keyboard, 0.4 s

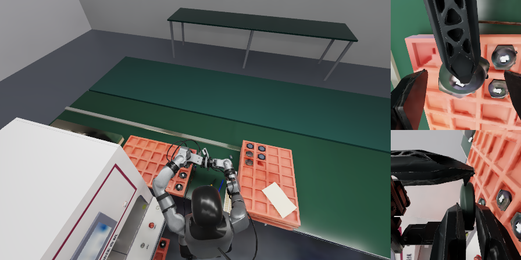R -25 923 493, -98 10 16, 14 96 23, 12. L -35 917 492, 13 97 22, -30 25 -92, 73. Camera 1104, 0 78 63, 100 0 0

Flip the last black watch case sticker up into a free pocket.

R> x12 L> r1 w3 q1 x8
